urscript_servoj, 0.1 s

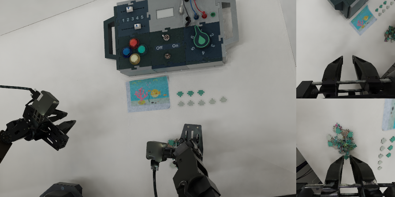R joints 43 15 47 4 25 -47, 202 -88 35, 1 9 -100, 100 -6 1, 16. L joints 4 -11 51 -23 37 57, 282 266 137, 24 -22 -94, -61 -79 3, 30. Camera 292 -200 859, 7 29 -95, 2 -96 -29
servoj([0.7506, 0.2651, 0.8151, 0.0709, 0.4297, -0.8155]) # right
rq_move(195) # right
servoj([0.0667, -0.1910, 0.8955, -0.4041, 0.6540, 1.0018]) # left
rq_move(144) # left

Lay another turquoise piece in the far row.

servoj([0.7492, 0.2657, 0.8137, 0.0538, 0.4346, -0.2667]) # right
rq_move(218) # right
rq_move(143) # left
